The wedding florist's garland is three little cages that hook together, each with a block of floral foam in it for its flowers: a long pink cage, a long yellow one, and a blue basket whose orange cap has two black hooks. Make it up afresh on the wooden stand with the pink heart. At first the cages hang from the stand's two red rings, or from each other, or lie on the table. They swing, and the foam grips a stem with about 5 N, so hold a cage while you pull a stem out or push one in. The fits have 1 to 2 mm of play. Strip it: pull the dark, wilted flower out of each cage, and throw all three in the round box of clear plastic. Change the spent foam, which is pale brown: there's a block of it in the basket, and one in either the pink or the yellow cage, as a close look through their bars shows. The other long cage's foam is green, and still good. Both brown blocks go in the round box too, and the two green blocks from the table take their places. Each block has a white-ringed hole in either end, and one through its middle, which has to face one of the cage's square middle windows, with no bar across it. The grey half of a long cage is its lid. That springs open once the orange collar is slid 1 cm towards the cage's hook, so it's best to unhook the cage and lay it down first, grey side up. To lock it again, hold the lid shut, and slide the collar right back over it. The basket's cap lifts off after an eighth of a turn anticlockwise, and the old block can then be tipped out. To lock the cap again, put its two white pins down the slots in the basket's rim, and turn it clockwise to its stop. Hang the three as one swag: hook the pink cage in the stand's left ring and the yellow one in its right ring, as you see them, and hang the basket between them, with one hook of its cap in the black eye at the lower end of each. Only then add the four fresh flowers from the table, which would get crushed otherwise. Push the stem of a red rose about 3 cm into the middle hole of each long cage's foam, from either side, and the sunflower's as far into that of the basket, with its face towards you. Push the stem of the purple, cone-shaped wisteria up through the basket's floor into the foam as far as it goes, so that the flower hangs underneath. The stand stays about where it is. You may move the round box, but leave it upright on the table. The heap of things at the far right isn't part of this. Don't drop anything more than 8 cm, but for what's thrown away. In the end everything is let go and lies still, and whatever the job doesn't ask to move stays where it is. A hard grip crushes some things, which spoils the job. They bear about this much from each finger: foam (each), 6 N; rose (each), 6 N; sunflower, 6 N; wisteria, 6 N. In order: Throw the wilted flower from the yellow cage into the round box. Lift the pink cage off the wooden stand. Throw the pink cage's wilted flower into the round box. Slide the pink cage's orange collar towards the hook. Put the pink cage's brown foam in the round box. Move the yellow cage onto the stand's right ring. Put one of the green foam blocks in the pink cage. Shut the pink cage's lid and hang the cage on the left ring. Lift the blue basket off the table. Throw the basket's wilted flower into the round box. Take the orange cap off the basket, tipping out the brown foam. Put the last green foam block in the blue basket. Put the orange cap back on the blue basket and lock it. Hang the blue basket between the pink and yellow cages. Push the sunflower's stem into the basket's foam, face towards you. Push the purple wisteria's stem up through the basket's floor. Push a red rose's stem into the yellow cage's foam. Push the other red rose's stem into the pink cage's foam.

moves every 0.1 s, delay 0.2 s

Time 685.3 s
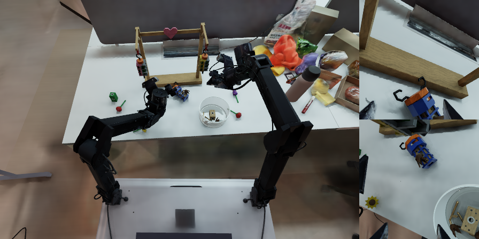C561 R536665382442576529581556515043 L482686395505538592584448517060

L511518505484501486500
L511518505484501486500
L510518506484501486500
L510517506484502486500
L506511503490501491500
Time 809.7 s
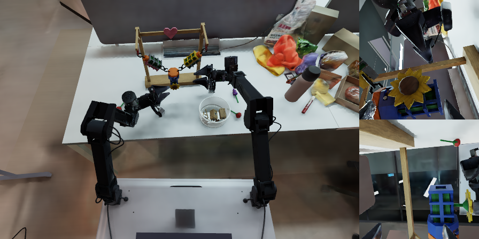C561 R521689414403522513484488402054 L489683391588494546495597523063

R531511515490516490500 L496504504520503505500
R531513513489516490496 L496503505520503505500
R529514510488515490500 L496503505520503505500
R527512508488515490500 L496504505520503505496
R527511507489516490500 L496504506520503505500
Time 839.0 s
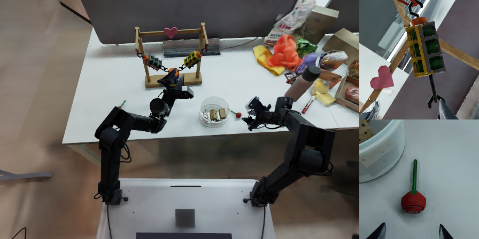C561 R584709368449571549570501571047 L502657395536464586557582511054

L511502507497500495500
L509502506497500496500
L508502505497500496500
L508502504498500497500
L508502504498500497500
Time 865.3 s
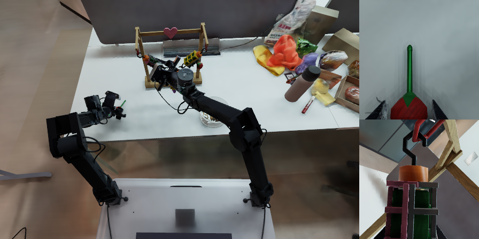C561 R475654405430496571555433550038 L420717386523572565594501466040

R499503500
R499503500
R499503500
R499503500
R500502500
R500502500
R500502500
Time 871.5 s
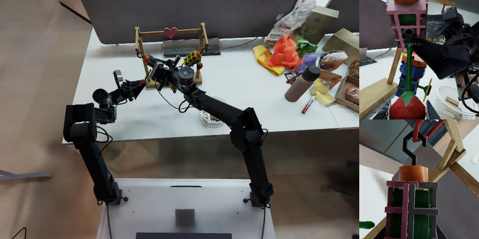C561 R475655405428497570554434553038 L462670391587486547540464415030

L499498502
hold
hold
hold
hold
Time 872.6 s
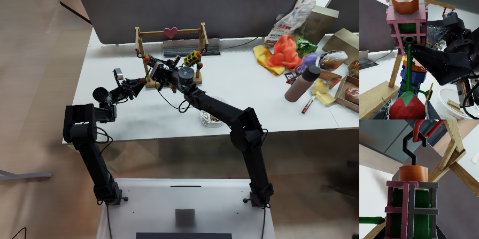C561 R475655405428497570554434553038 L462668392587486548541465416030

hold
hold
L502498501
L503496503
L505494504
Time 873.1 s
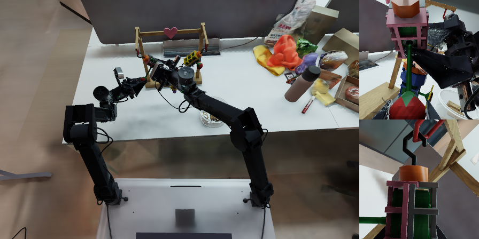C561 R475655405428497570554434553038 L463667393587486548541465416030

L506493505
L508491506
L508490507
L508490507
L509488508499500499500
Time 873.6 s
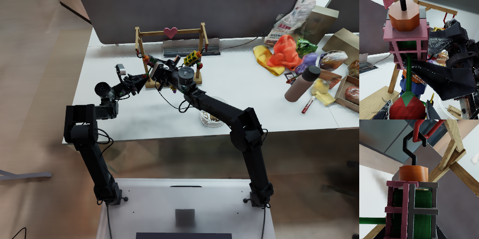C561 R475654405428497570554434553038 L465664395587486548541465416030

L507490507
L502495503
L500498501
L500498501
L500497501
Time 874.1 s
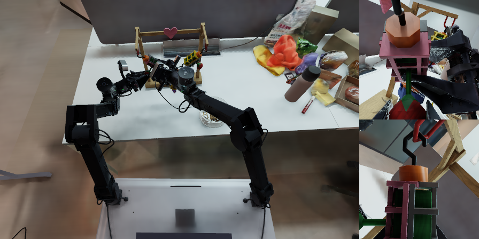C561 R475654405428497570554434553038 L468661397587486547540464416030

L500497501
L500498501
L500498501
L500498501
L500498501
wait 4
L501500500
L501500500500500500514
L501500500500500500513
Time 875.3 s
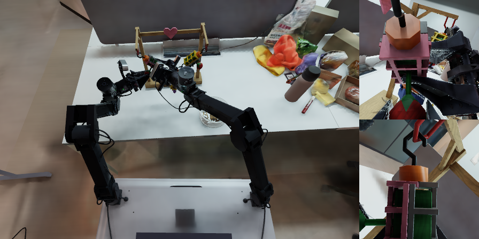C561 R475654405428497569554434553038 L468661397587486547540464416030

L501502498499502500508
L501505497499503501500
L502506496499503501500
L502507496498503501500
L501506497498503501500
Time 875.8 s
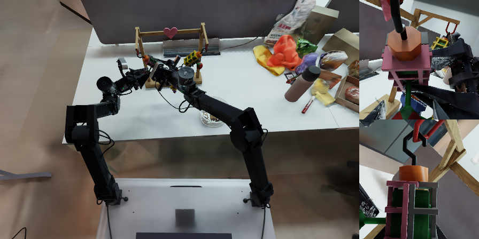C561 R475655405428497569554435553038 L468659398586485549542465416042

L501505498
L488510492
L476514486
L472512484
R500499500505505501490 L484504490
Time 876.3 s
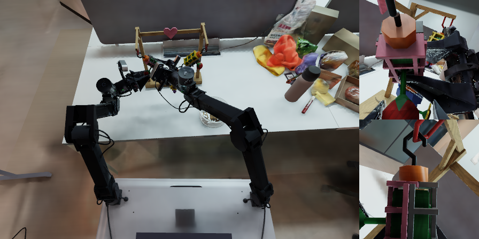C561 R475655405428497569554435553038 L466662396587486547540464416042

R500498500510510502490 L496500495
R501497501514514502490 L501500498
R502496500515515502490
R502495500516516502490
R502495500516516501490
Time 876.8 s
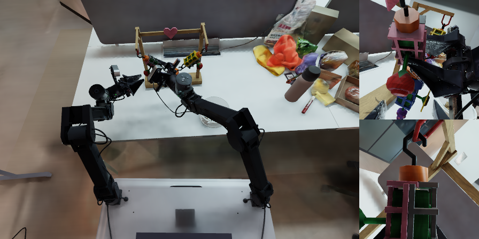C561 R475655405435489575560431542038 L460663392587486547540464416042

R502494499515515501490
R501494499515515501490
R501494499510510501518
R501495498505505501518
R500495499502502501515
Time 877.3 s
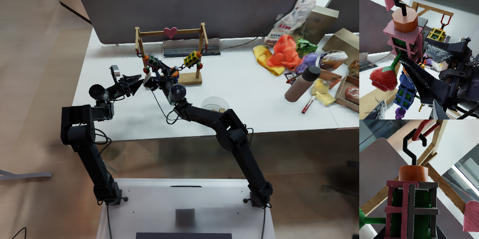C561 R475654405455468583567426508038 L460663392587486547540464415042

R499485495504499503500
R499480494505499504500
R497480493505498504500
R497481493505498504500
R498485494504498503500
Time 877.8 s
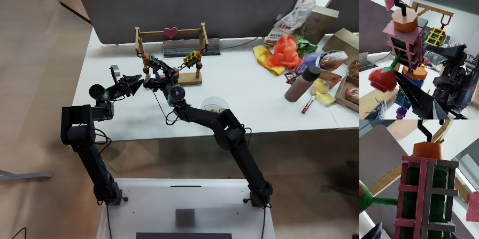C561 R477658407458470586564424505054 L460663392587486547540464415042

R500490497502499502500
R506499486
R512507474
R513509472
R522506478498501500500 L498501489499495501500
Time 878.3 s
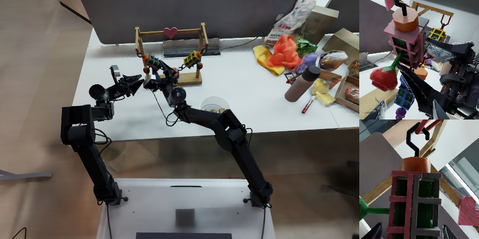C561 R477656403457467584566425504054 L460664392587486547540464415042

R532502484496501499500 L495501478497490503500
R534498487496501499500 L493497477498488504500
R536500489495501499500 L492497478499487504500
R535504487494500498500 L491501477498486504500
R532505488494500497500 L491501478498487505500
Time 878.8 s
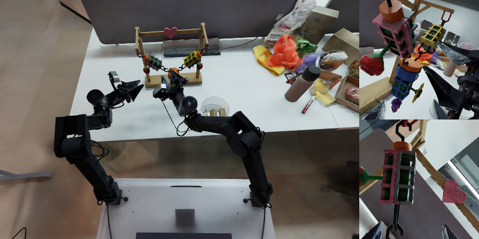C561 R489657393457471586565424507054 L459664384582490556549462422042

R531506488494499497500 L491500478498487505500
R533508487493499497500 L491502476497486505500
R530508488493499497500 L491502477497487504500
R532507488493500497500 L494502488498492503500
R533509487492500497500 L497502498499497501500
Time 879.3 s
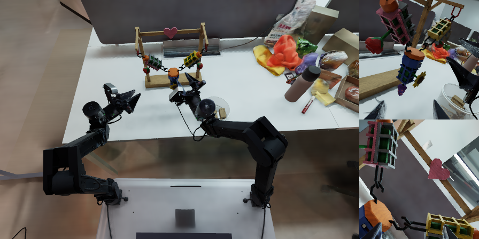C561 R506657386456479587562423513054 L456664371570498571566462435042

R531509488492500497500 L498502501
R531509488492500497500
R531510487492499496500
R530510489493499497500
R518510493494499498500
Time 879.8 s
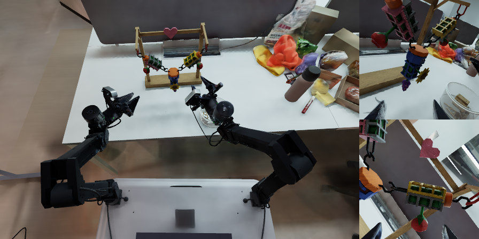C561 R522656380456488589559422519054 L455664369567500575569462438042

R514510494495500498500
R514510494495500498500
R515509495495500498500
R513509496495500498500
R510509496495500498500
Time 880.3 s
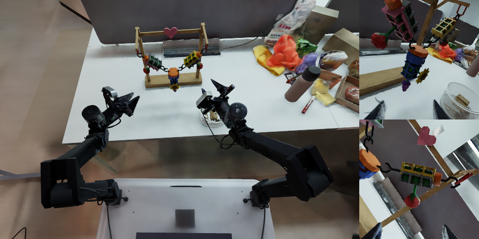C561 R531656376455494589557421523054 L455664369567500575569462438042

R508509497496500499500
R507509498496500499500
R508509498496500499500
R508509498496500499500
R506509498496500499500
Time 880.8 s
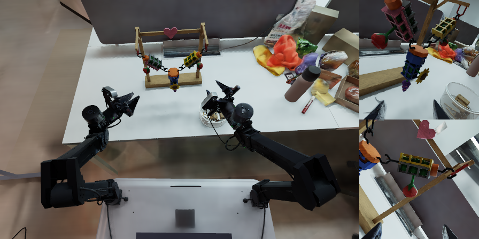C561 R536656374455497589556421525054 L455664369567500575569463438042

R503509499497500499500
R502508500
R501508501
R501507501
R501507501
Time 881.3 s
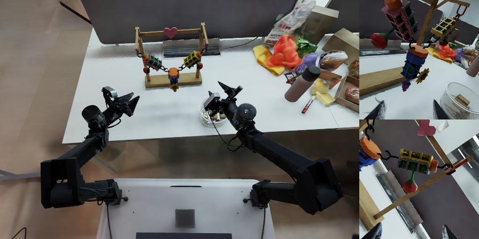C561 R538657374455499589555421526054 L455664369567500575569463438042

R501507501
R500506501
R500505500
R500503500
hold
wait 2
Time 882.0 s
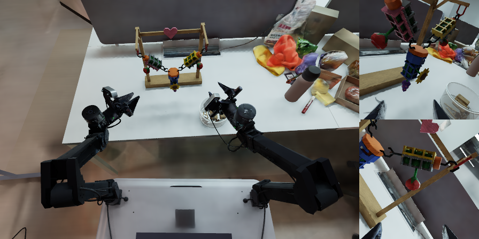C561 R538658374455500589555421528054 L455664369567500575569463438042

hold
hold
hold
hold
hold
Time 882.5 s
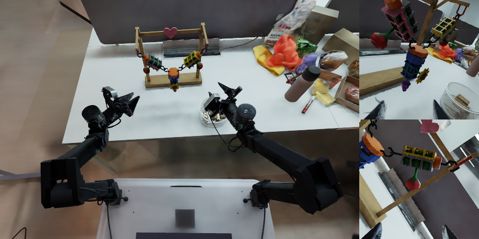C561 R538659374455500589555421528054 L455664369567500575569463438042

hold
hold
hold
hold
hold
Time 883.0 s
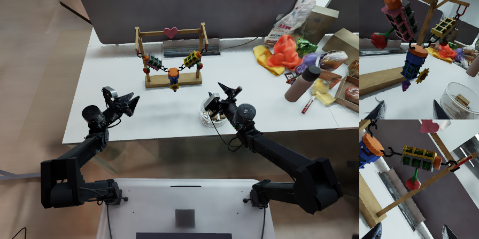C561 R538659374455500589555421528054 L455664369567500575569463438042

done
